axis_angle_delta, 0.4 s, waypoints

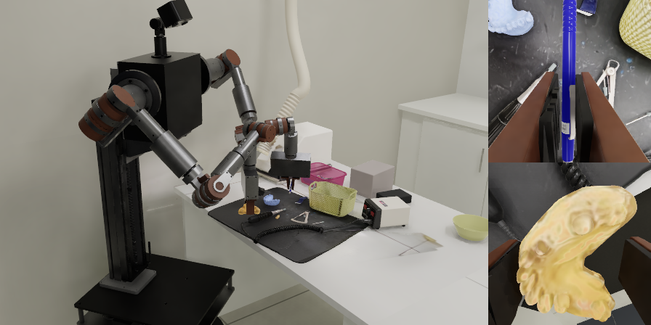R 326 -98 116, 0 0 -100, 44 -90 0, 51. L 417 117 129, -6 34 -94, 98 17 0, 8. Camera 859 -1615 870, -32 88 -34, 94 34 0

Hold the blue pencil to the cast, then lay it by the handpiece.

right position: 0.0 0.0 0.0; rotation: 0.73 0.47 0.49 0.2; gripper: 1.1
left position: 0.0 -0.1 0.1; rotation: -0.28 0.35 -0.89 1.7; gripper: 0.0
